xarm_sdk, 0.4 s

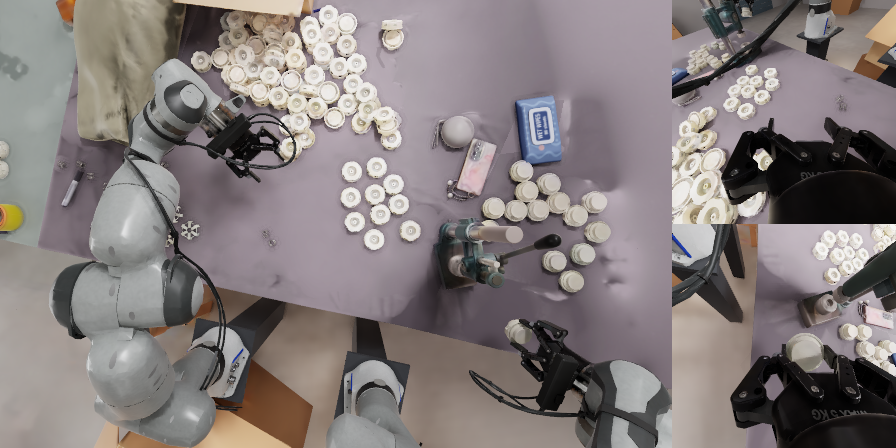R 280 -572 160, 22 45 -87, 97 -3 23, 64. L 578 164 139, -46 -66 -59, -75 64 -14, 88. Camera 469 -99 1025, 0 6 -100, 19 -98 -6
right.set_servo_cartesian([279.9, -571.7, 159.6, 165.2, -26.2, 94.7])
right.set_gripper_position(621)
left.set_servo_cartesian([578.3, 163.6, 138.8, -166.9, -52.6, -140.8])
left.set_gripper_position(850)

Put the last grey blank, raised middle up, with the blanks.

right.set_servo_cartesian([342.0, -677.6, 139.3, 172.4, -23.2, 82.9])
right.set_gripper_position(237)
left.set_servo_cartesian([578.3, 163.6, 138.8, -167.0, -52.6, -140.8])
left.set_gripper_position(847)
